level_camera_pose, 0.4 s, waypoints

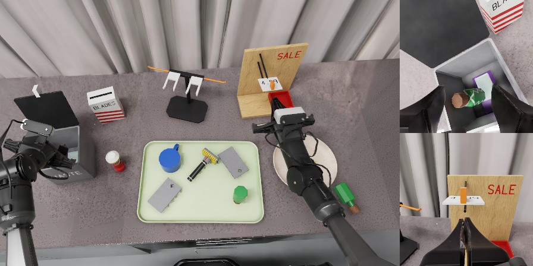R 191 631 415, -16 8 98, 99 0 17, 0. L -415 673 306, -21 77 60, 90 39 -19, 55. Camera 848, -2 89 46, 100 2 0
R548658354484508598599500517000 L396668327479577560590539481055

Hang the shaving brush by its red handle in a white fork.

R548658354483509598599499517000 L409664321491566575593532482056
